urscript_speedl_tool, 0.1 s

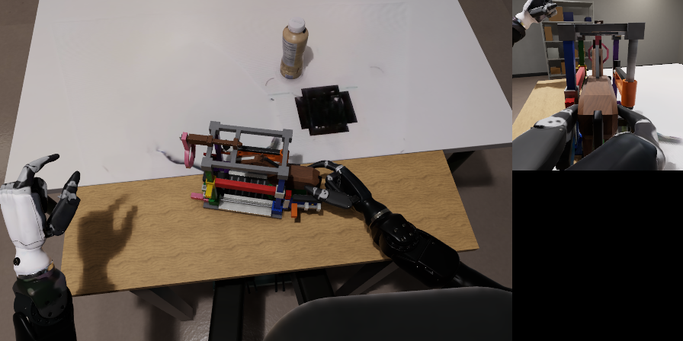R 111 753 357, -99 -1 15, 15 2 99, 38, tips -1 88 172, -2 144 179, -14 100 120, -32 100 120, -50 102 118. L -302 550 280, 54 -1 84, -53 -79 32, 33, tips -1 97 165, -5 146 174, 7 102 116, 26 106 115, 44 111 111. Camera 872, 0 90 45, 100 0 0

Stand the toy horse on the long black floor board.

speedl(in_tool([0.000, 0.000, 0.000, 0.00, 0.00, 0.00]), a=5) # right
rq_move(255) # right
set_thumb([0.000, 0.000, 0.000]) # right
set_index([0.000, 0.000, 0.000]) # right
set_middle([0.000, 0.000, 0.000]) # right
set_ring([0.000, 0.000, 0.000]) # right
set_little([0.000, 0.000, 0.000]) # right
speedl(in_tool([0.000, 0.000, 0.000, 0.00, 0.00, 0.00]), a=5) # left
rq_move(153) # left
set_thumb([0.000, 0.000, 0.000]) # left
set_index([0.000, 0.000, 0.000]) # left
set_middle([0.000, 0.000, 0.000]) # left
set_ring([0.000, 0.000, 0.000]) # left
set_little([0.000, 0.000, 0.000]) # left
